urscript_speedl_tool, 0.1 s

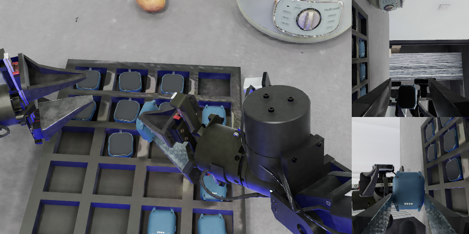R -29 465 327, -77 32 54, 33 94 -8, 38. L -128 465 391, 96 -2 27, -2 -100 -1, 48. Camera 625, 0 80 60, 100 0 0

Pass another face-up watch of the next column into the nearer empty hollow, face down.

speedl(in_tool([-0.026, 0.054, 0.003, -1.09, -0.19, -0.52]), a=5) # right
rq_move(177) # right
speedl(in_tool([0.020, 0.007, -0.025, 0.03, 0.07, 0.03]), a=5) # left
rq_move(112) # left
